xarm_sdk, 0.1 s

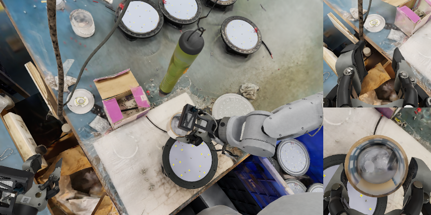R 341 -72 106, 51 39 -77, 62 -79 0, 90. L 442 302 159, 65 -64 -40, -70 -71 0, 39. Camera 329 166 748, 14 -31 -94, -53 -82 19
right.set_servo_cartesian([340.7, -71.7, 106.3, 179.7, -40.0, 38.1])
right.set_gripper_position(637)
left.set_servo_cartesian([442.3, 302.4, 158.9, 179.4, -66.3, -43.8])
left.set_gripper_position(278)

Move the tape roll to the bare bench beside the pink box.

right.set_servo_cartesian([342.0, -86.7, 105.2, 179.8, -39.6, 36.6])
right.set_gripper_position(589)
left.set_servo_cartesian([442.4, 302.2, 158.7, 179.4, -66.3, -43.8])
left.set_gripper_position(271)
